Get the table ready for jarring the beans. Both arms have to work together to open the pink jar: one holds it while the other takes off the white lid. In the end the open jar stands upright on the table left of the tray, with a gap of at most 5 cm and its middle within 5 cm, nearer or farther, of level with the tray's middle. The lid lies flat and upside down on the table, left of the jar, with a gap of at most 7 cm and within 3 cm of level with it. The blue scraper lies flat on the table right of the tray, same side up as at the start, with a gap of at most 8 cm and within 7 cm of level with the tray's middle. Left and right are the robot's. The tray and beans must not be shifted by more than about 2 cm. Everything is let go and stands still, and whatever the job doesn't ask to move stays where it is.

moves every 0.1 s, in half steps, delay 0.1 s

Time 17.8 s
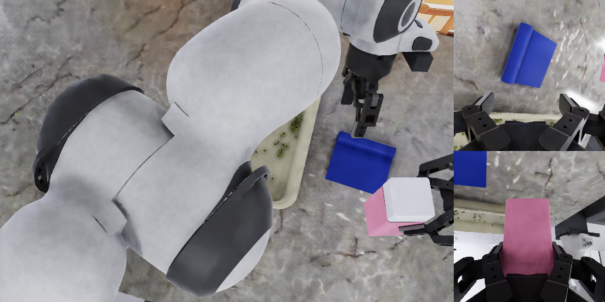C569 R566684298415553498503500400055e562570232 L555699341495591458506458409085e485603281

R456502532502506506490 L461484504484468508500
R456502532502506506490 L460484505484470508500
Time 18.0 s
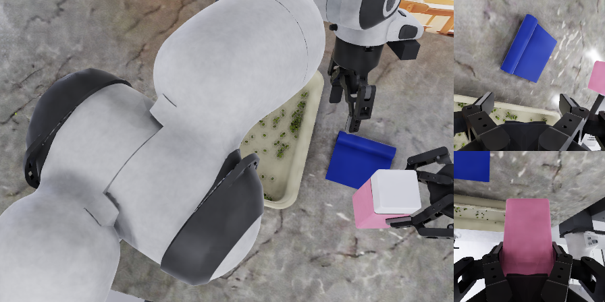C569 R561684301414552500501501400055e561570233 L551698342498588452518453413085e482602283

R455502534499506504490 L460484505484470508500
R455504534499506504490 L461484504484468508500
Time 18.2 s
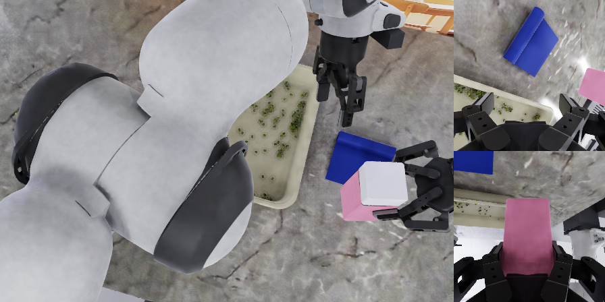C569 R556684304413550501499501400055e560570233 L547696343501585447529449419085e480602285

R453504535501506504490 L461484504484468508500
R455504534502506506490 L461484503484468508500
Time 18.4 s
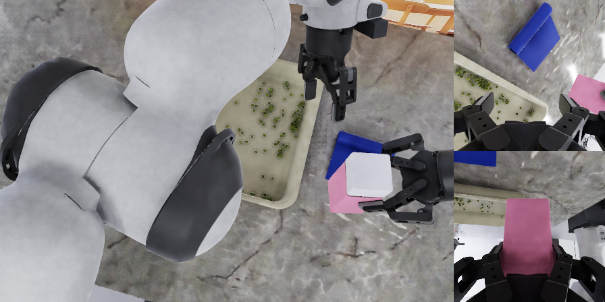C569 R551684307413549503497500400055e559570234 L542695344505582443540446426085e478602287

R456504532502506506490 L461484504484468508500
R455504534502506506490 L461484504483468506500
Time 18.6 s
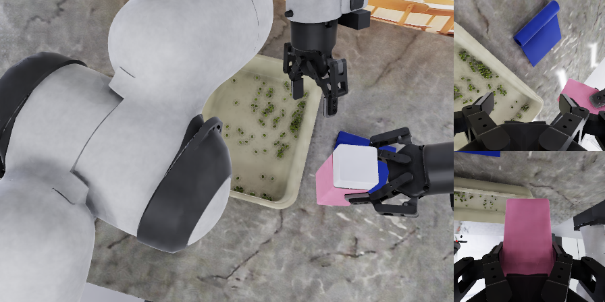C569 R547684310412547505495501400055e558570235 L538694344510579439550443435085e475601288

R455504534501506504490 L461484504483468506500
R455502534499506504490 L460484505484468508500
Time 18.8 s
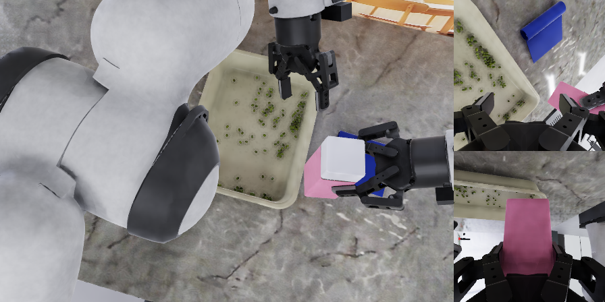C569 R542684313411545507493501400055e557571236 L534693345515575436559441445085e472600289

R455502534500506506490 L461484504484468508500
R456504534502506506490 L463484504484468508500
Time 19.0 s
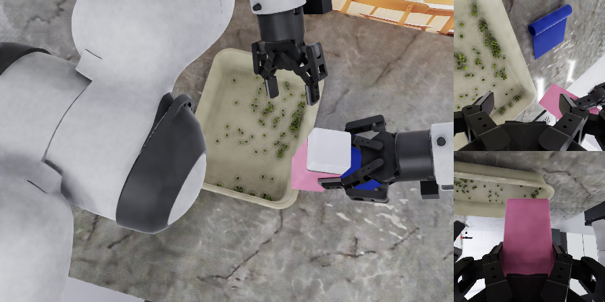C569 R537684317410543508492501400055e556571237 L529691347521572434567440456085e469599290

R457506535501506504490 L461484504484468508500
R455504536501506504490 L462484506484468508500
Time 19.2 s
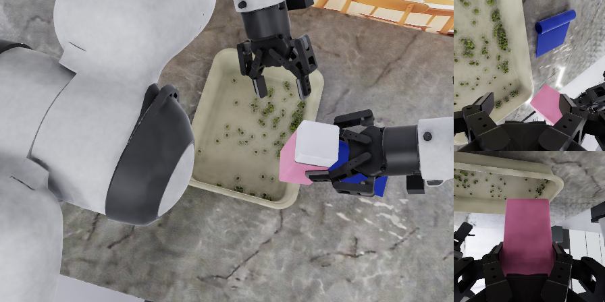C569 R532685320410541510490501401055e555572238 L525690347527569432573440468085e466597290

R453500537502506506490 L462482506481468506500
R455504534502506506490 L461484504481470506500
